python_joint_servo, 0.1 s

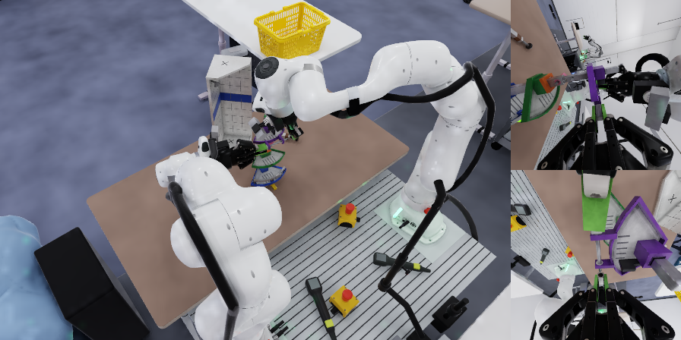R joints 31 4 24 -94 -14 80 -24, 346 -48 283, 0 -34 -94, 99 -14 5, 13. L joints -9 -5 0 -139 -84 84 51, 363 73 272, -31 -95 0, -6 2 100, 14. Camera -274 578 1171, 50 -38 -78, -60 -80 0
right.servo_j([0.542, 0.074, 0.412, -1.649, -0.242, 1.392, -0.416])
right.gripper.move(0.013)
left.servo_j([-0.163, -0.080, -0.004, -2.422, -1.466, 1.471, 0.882])
left.gripper.move(0.014)

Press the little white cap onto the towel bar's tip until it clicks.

right.servo_j([0.555, 0.101, 0.420, -1.619, -0.262, 1.374, -0.395])
right.gripper.move(0.000)
left.gripper.move(0.000)
